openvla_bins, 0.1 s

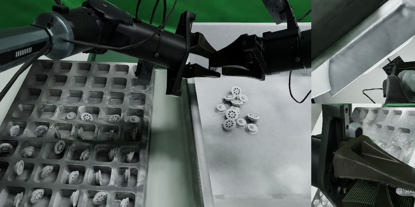R 119 -71 498, -81 9 58, 59 17 79, 48. L 104 -69 504, 88 21 43, 19 -98 9, 26. Camera 509, 1 -66 -75

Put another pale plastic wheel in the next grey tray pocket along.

133 130 129 120 133 129 122 116 128 127 124 121 127 11
